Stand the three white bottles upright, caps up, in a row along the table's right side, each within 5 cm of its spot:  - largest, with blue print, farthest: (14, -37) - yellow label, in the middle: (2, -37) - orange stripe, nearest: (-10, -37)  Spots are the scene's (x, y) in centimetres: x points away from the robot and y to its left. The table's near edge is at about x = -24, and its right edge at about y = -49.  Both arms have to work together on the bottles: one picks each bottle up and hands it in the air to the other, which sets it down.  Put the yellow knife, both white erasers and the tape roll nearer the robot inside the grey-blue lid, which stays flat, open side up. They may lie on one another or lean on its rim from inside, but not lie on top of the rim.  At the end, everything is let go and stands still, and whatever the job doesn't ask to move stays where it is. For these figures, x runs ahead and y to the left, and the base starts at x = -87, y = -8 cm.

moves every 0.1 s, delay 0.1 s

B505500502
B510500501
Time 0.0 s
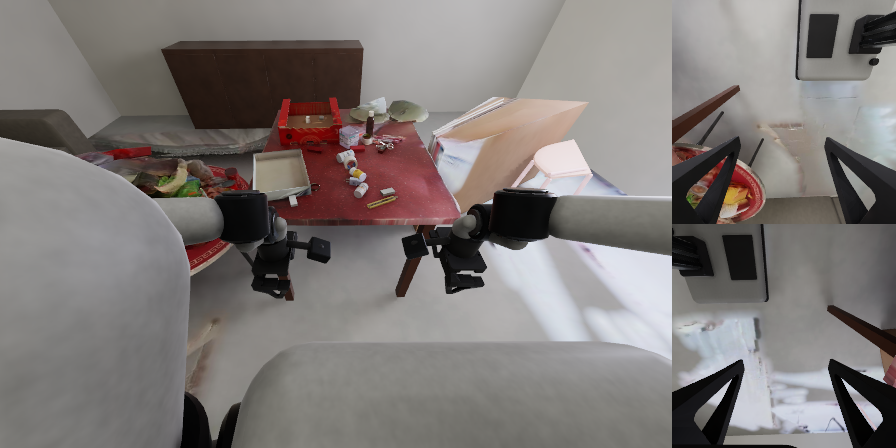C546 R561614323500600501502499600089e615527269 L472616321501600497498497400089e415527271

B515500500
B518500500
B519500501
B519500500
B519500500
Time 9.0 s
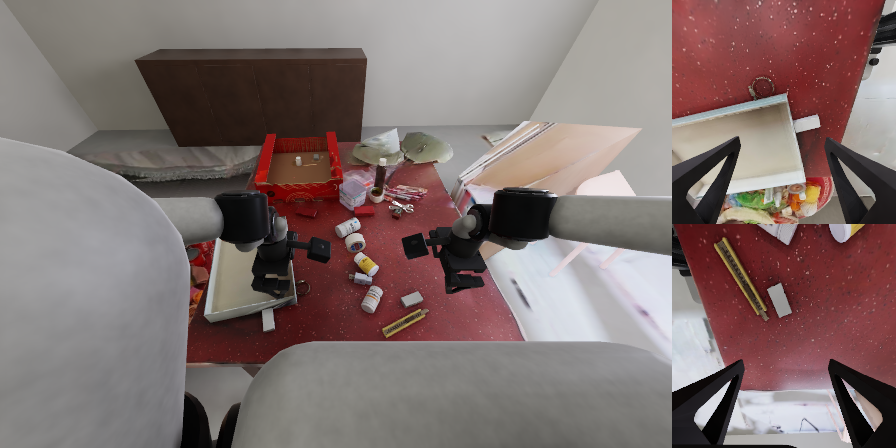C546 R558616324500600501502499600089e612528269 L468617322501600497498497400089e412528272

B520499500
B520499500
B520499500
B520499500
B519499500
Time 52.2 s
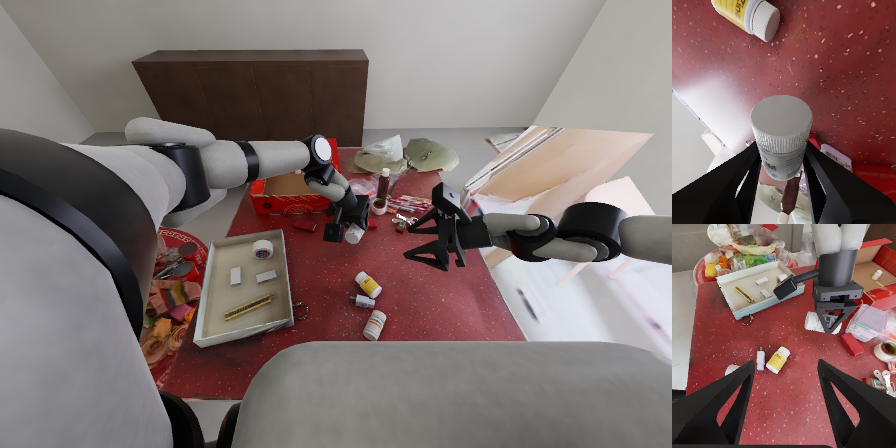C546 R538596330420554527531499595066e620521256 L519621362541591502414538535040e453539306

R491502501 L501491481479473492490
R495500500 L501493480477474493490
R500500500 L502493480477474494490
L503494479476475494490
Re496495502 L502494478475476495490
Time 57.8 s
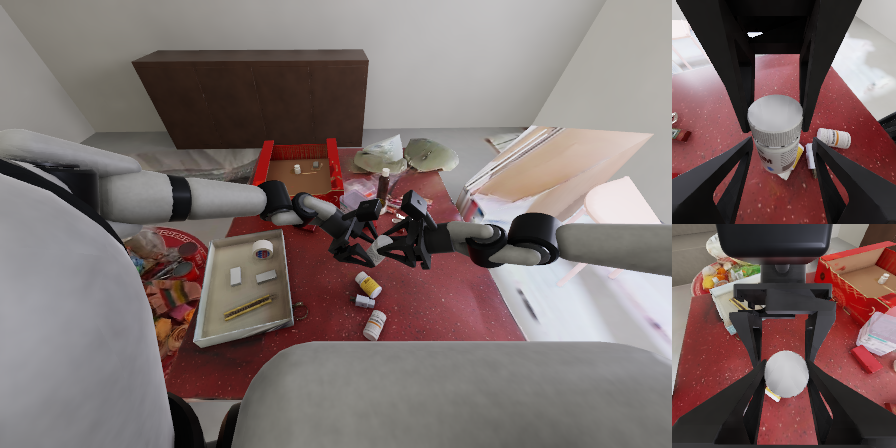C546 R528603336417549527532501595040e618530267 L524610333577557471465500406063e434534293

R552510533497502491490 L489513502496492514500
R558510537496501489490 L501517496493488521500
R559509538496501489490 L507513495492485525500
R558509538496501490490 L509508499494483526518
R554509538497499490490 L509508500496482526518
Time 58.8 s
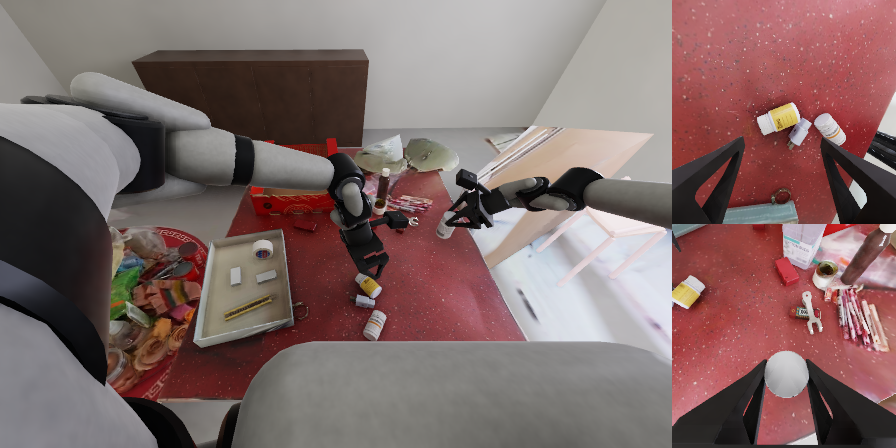C546 R579621367440577523536500593040e615537277 L523622333522597493540484409080e455527303

R493528499 L504517496503477522500
R496517501 L503517496503485516500
R498511503 L504507511507493510500e556465498
R497505502 L508499513506497503500e528484498
R496501501 L501501502
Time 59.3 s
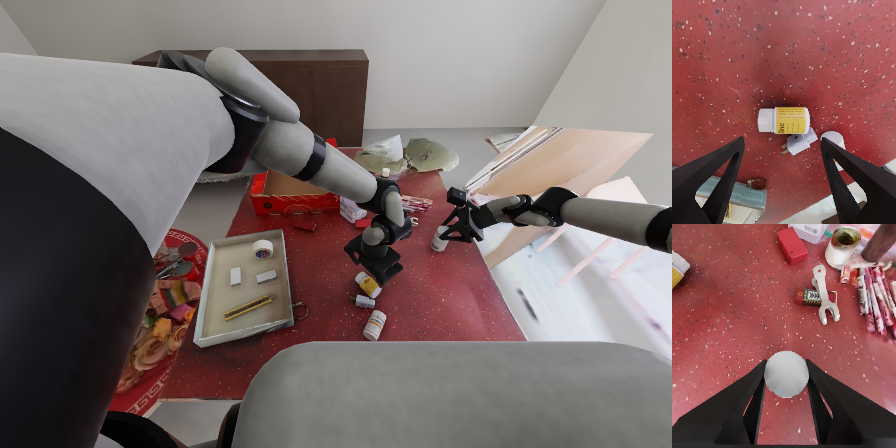C546 R578630367440577521534502594040e614543280 L523630332500600499563499422080e474523307

R498499501 L502500500
R498499501
R498499502
R498499501
R498499501
R498499502
R498499501
R498499501
R498499501
R498499501
R498499502
R498499501
hold
R499499501501500500528 L501511499
R499500501501500500528 L502522498
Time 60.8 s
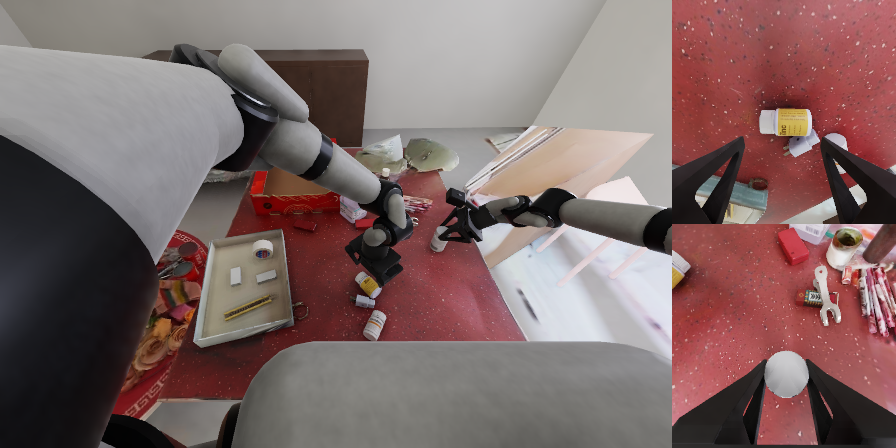C546 R578631367439577521534501594041e613544280 L524631332500600500563500422080e477523307

R499500501501500500526 L502529499
R499500501500500500508 L498530500e517511501
R504490499 L498521501e517504499
R507480497 L501512500
R511470496 L504504503
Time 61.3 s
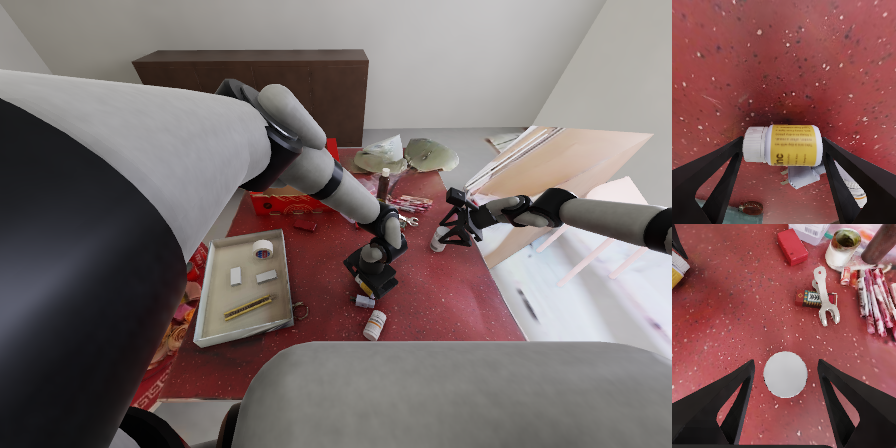C546 R578629367439577521534501594066e614543280 L523642331499600499562500422080e481529307

R512465497 L500504502
R508472497 L499502501500500500460
R505479496 L499501501500500500460
R500489496 L499501501500500500460e505496499
R499496497 L499501501500500500460e505496499
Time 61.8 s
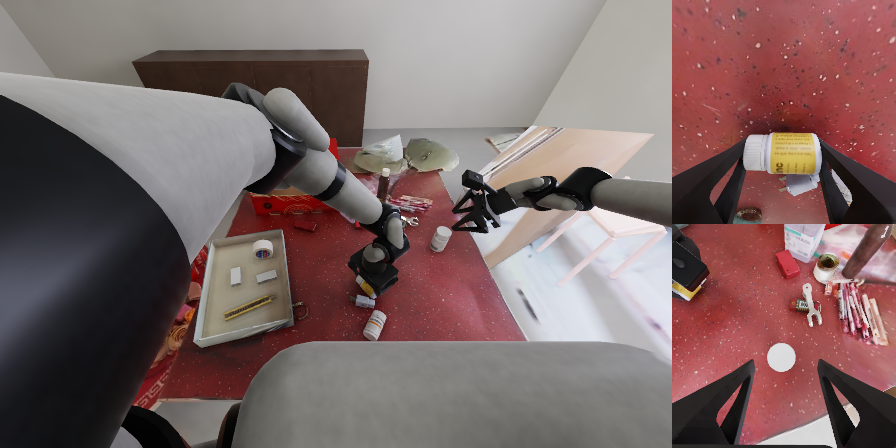C546 R583616367440576523534499594066e616535276 L525643331499600500563500422065e482529307

R499500497 L498501501500501500460
R498500497 L498501501500500500460
R498500497 L498501501
R498500498 L497501501
R499500498 L497501501
R498500498 L497501501
R498499498 L497501501
R499500498 L497501501
R498499498 L497501501
R498499498 L498501500
R498499498 L498501500
R498500498 L498489500
R498500498 L498478500
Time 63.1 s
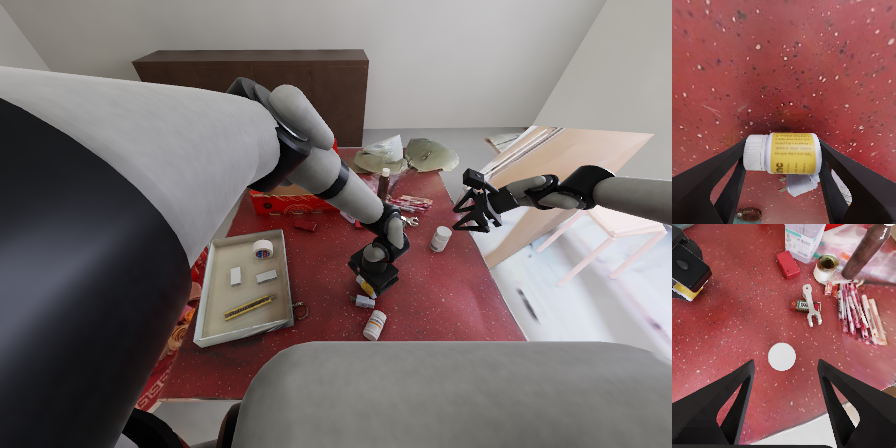C546 R583616366440577522534499594066e616534275 L525643331500600500563500422065e483527307

R499500498 L500470502500508497490
R499499498 L502468505500515493490
R489496490500499504496 L500476504501524490490
R479492483500497508500 L500482504502528487490
R465487471501496513500 L501486503502530486490
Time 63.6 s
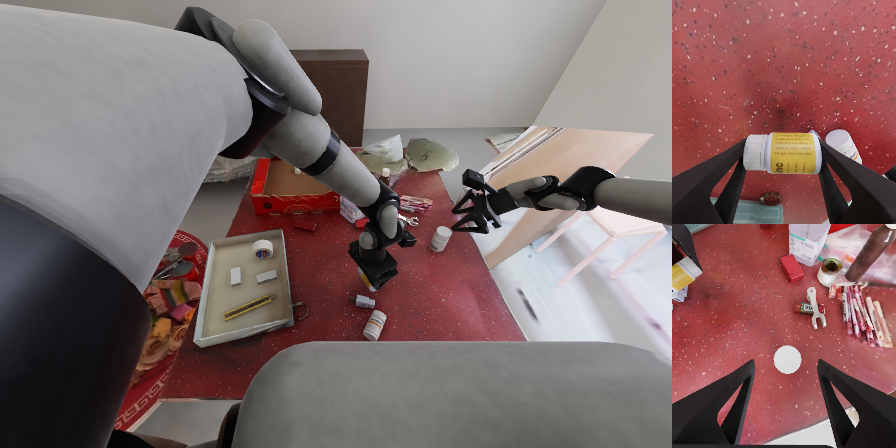C546 R578615363435574520532502595063e617533273 L526632331513599497535493407065e478516304

R457482465502495516500 L499487503503530486490
R451483457502495519500 L500486503505530485490e471491493
R451483457502495519500 L500486502506529485490e468496494
R453483460502496518500 L499487502507528485490
R454483463502496518500 L500488501509528485490
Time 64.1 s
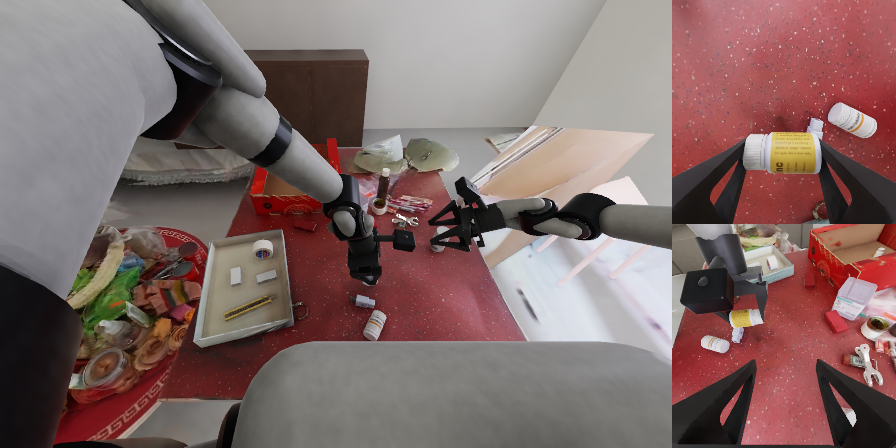C546 R556606345416552515521506598063e619530267 L526626332533594494486498401065e467511300

R461487471502497515500 L499489500510528485490
R465491477501498513500 L500488502511527484490e472511497
R473497488501500508500 L500489504513526484490e472515498
R477501494500500505500 L498490503513524484490
R486501499 L499489504515523483490
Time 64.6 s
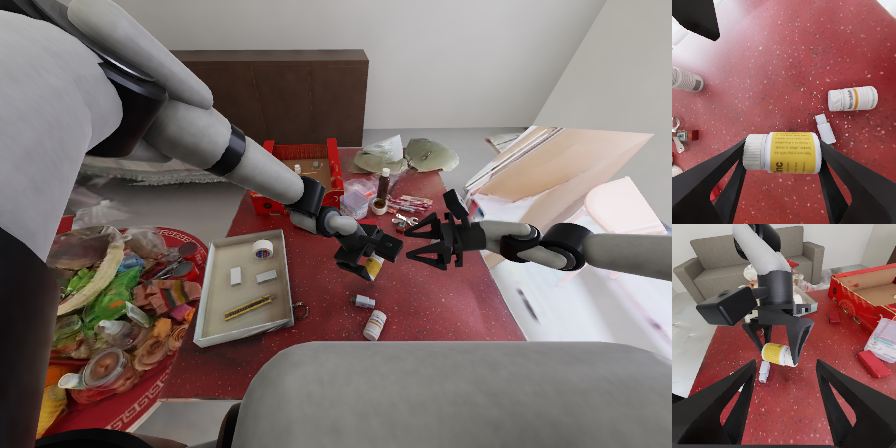C546 R538602334406532512516508598063e620532265 L526621330555582487440529425065e456515299

R493500499 L501488505517523483490
R498501499 L501488505518522482490
L502488505519522482490e489518503
L502489504520521482490e486520502
L501489504520519482490
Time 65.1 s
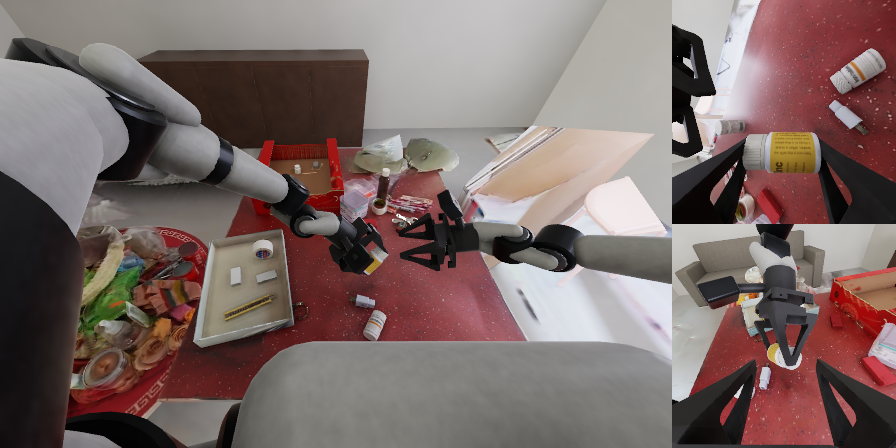C546 R536601333406531512515508599063e619534266 L527615332573567485432567469065e451523300

L499490503521518482490
L500488505522517481490e473530495
L501492505513509488490e475525494
L496500501503501496490
L496504497
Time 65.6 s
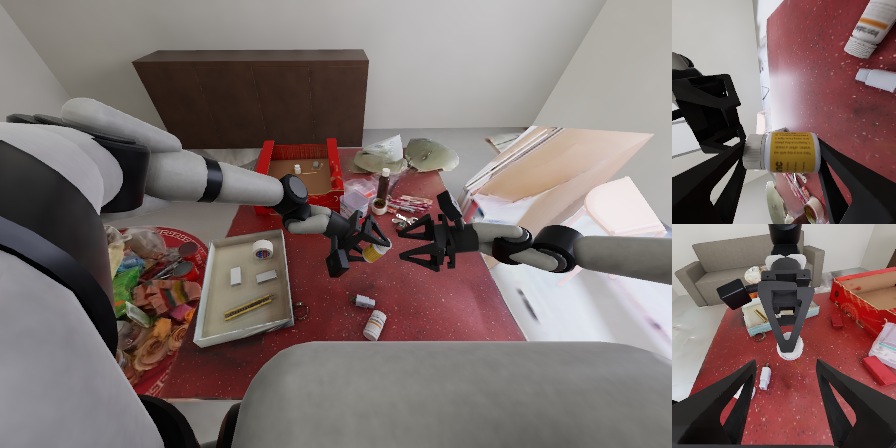C546 R536602333406532512515508599063e619534266 L527611333583553483447585503065e445531299

L500498502
L501496504
L501496504
L501496504
L501496504
L501496504
L500497503
L500498502
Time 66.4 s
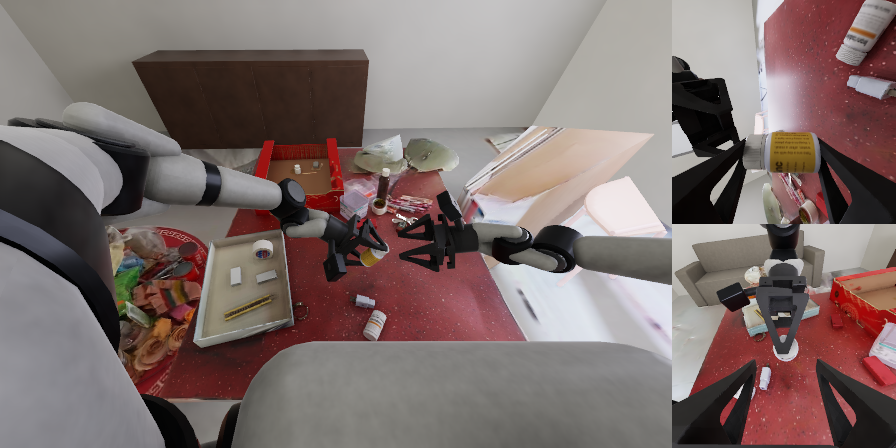C546 R536602333406531512515508599063e619534266 L527612332583553483446584503065e444532299

hold
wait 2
R490505501
R480510502501501501500
R476510502
R479510502
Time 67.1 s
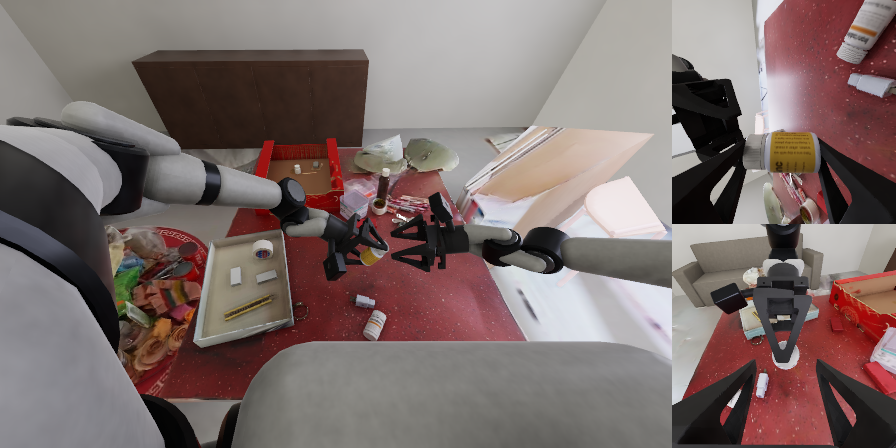C546 R529604334405530513515507599063e619537268 L527612333583553483446584503065e444532299

R486506503
R489504503
R496503502499500499460
R499502502499500499460
R502501502500500499460
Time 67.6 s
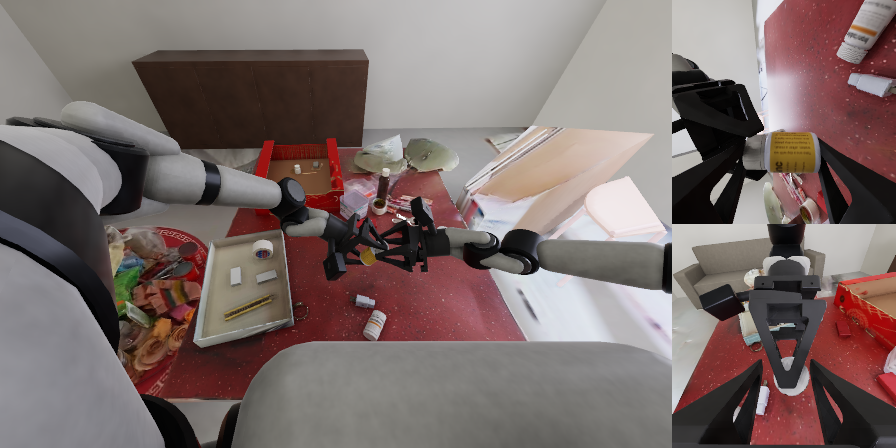C546 R524605334405530512515507599043e617541271 L526612332583553483446584503065e444532299

R501501501500500500464
R502501501500500500464
R501500500500500500465
hold
R502501500
R502502501
R502501500
hold
R502501500
R502502501
R502502501
hold
L500500500500500500524
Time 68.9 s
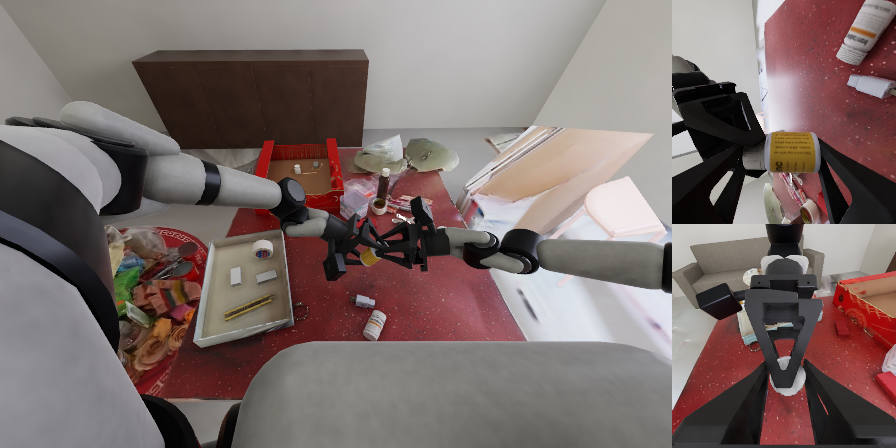C546 R524605334405530513515507599036e617541271 L526612332583553483447584503065e444532299

L500500500500500500524
R501500500499500500466 L500500499499500500521
R501500500500500500467 L500500497
R501500500500500500467 L500500498
L500500498
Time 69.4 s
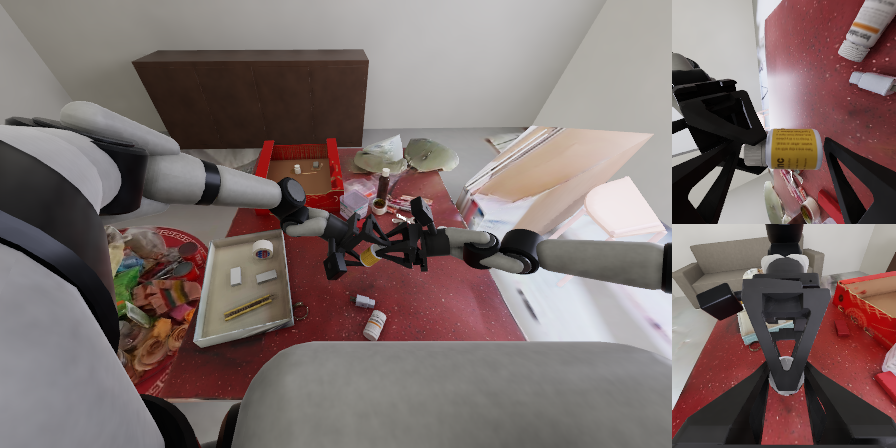C546 R524605334405530513515507599033e617541271 L527612333583553484447585503087e444531299

L499501498
L490495498
L480489499
L478494485503502507500
L483504469507503514500e474485477
R511502501 L494513459510507522471e482482480
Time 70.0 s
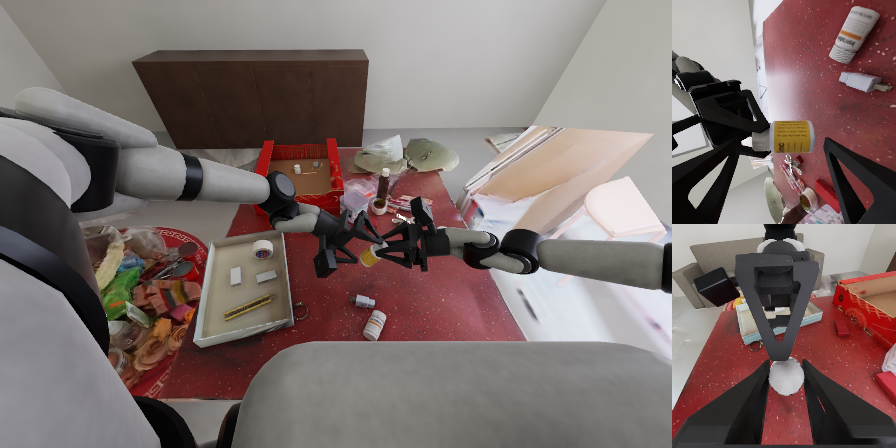C546 R524606334406530513515507599033e618540271 L521609328578561485440579508087e441526295

R522502502500500499490 L499517463513508526471
R542505503500500492490 L503519465513510529482
R555507506500501485490 L506514467513511529500
R565507507500501480490 L508517467511513529500
R568507507501500478490 L507519464509514529500
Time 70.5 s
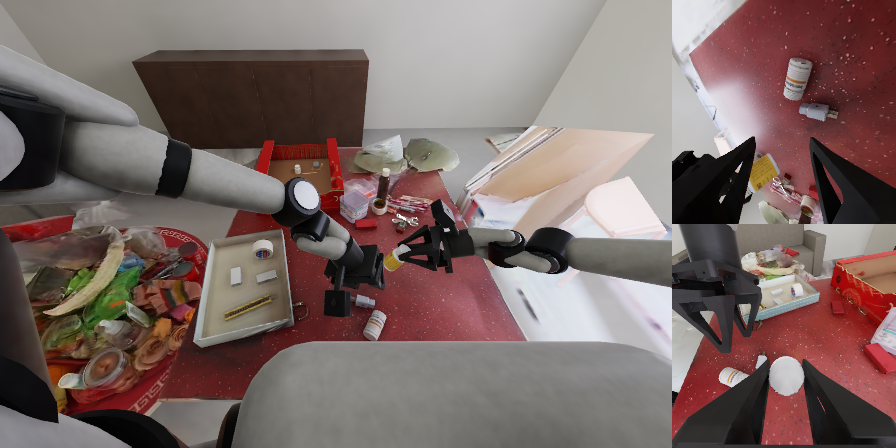C546 R540609334410541511516508598033e619535267 L522617314543590493415543531057e441518292

R570508507501500478490 L506523470508513529500
R569508507500500479490 L505525472507513528500
R559516505500500481490 L504523482504509518500
R549523505500500482490 L501521490501506510500
R529530502499500488490 L496514498500501504500
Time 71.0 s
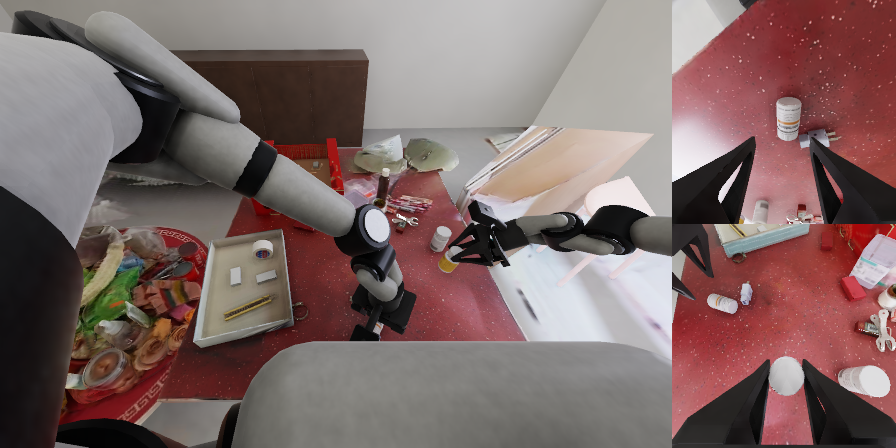C546 R572616337430570512518502598033e620526262 L525627303503600501413502550057e458517301

R513533502500499493490 L496507497
R500529501 L498502497
R498523501 L498502497
R499515503 L498502497
R500511504 L498502497
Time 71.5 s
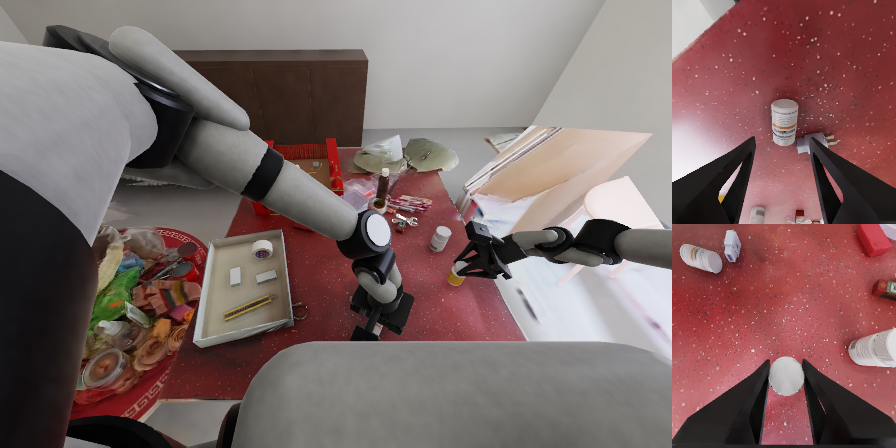C546 R579630336437577509517502598033e620531265 L524630303501600502413500549057e459519302

R499505504 L498502497
R499501504 L498501497
R499498505 L498501498
R499499504
R499499504
R499499504
R500498504
R500498504
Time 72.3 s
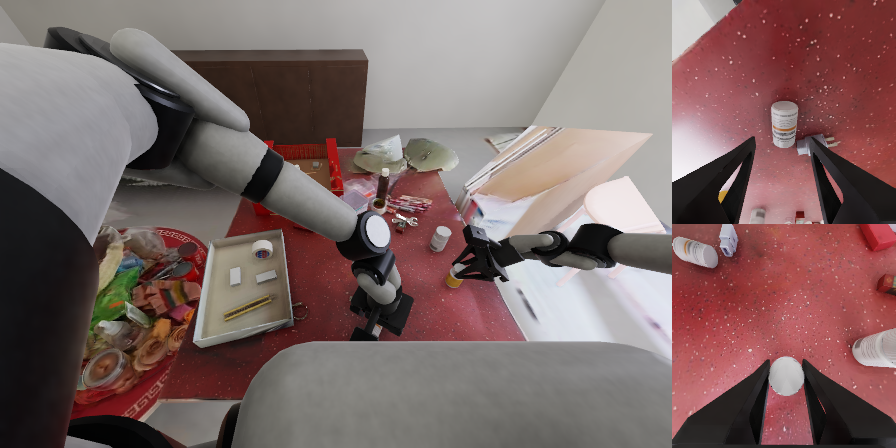C546 R579632336437577510517502598033e620533266 L524630303501600501413500549057e459520302

R499499502
R500499502
R499499502
R499499502
R500499502
R500499502
hold
R500499502
R499499502
R500499502
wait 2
R500500501500500500530 L498511499
R500500501500500500530 L496522498
R499500500500500500527 L498528497
R499500500500500500509 L502527500
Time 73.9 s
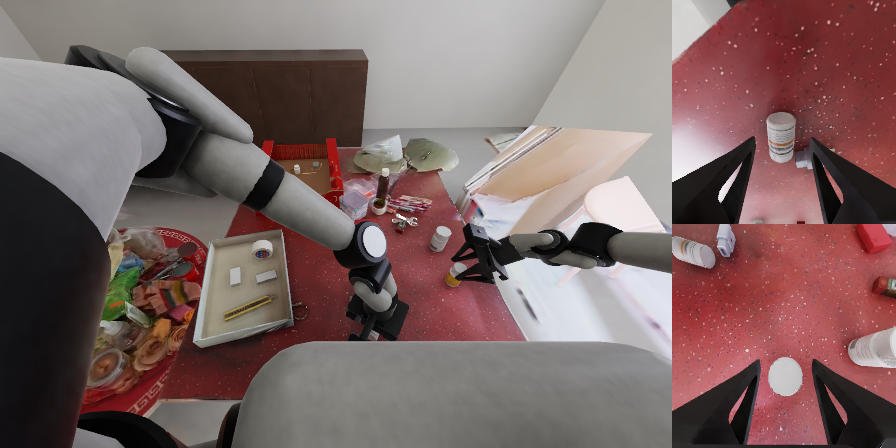C546 R579632337437577510517501598061e620533266 L522637301499600501414498550057e460523303

R504490499 L505520500
R508479498 L503514499
R513468497 L503507501
R512463497 L503504502
R507468498 L502502502500499500460
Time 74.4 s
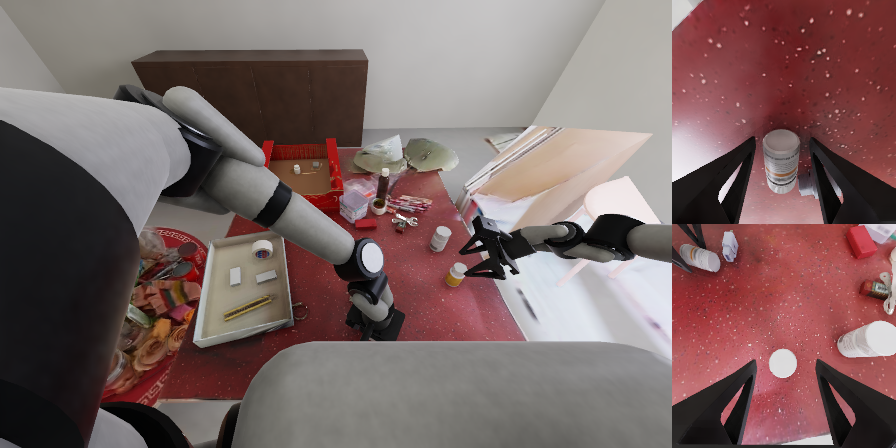C546 R582624337437577511518500598062e620529263 L522643301499600501414499550057e461529305

R503475498 L503501502500499499460
R499487497 L502500502500499499460
R499495497 L502500502500499499467
R499500496 L502500502500499499467
R499500496 L502500502500499499467
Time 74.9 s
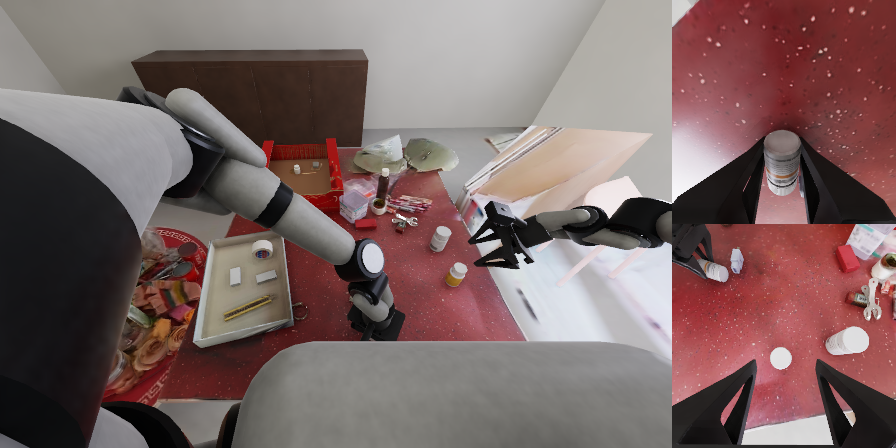C546 R584616338437577512517498598062e620523260 L522644301500600501414499551033e461529305

R499500496 L502500502
R499500496 L502500502
R499500496 L501500502
R499500496
R499500497
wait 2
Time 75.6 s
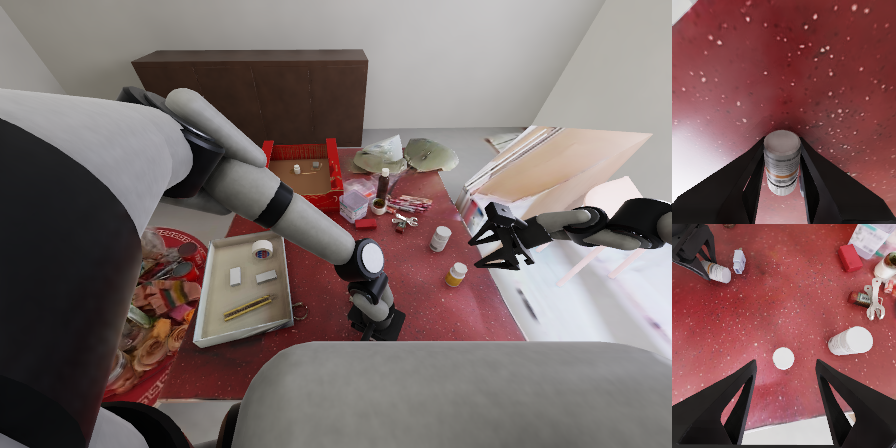C546 R583616337437577511517500599062e620523260 L523644301500600501414500550033e461528305

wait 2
R489496503496500500500 L500489501
R479493506492501499500 L500478500
R460484514487500499500 L500461504505497498490
R446479518483500499500 L500451507511494496490
R436473523482499499500 L497451522519489493490
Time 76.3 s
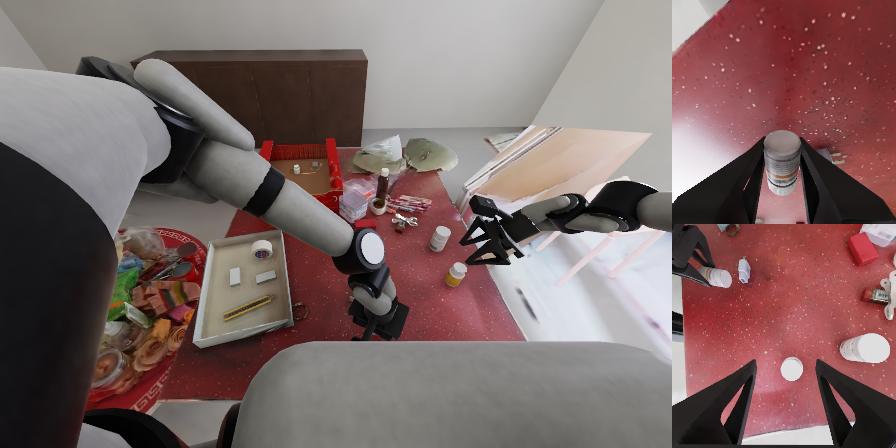C546 R575614338439579500521517596062e618524264 L523634302503600505412501548033e458523302

R432472523481499499500 L495455536524485489490
R432474522480500498500 L493469549525484487490
R434475522479500497500 L491481552524484486490
R438476520481500497500 L494487551522487485490
R440478518484499498500 L496490546520489484490
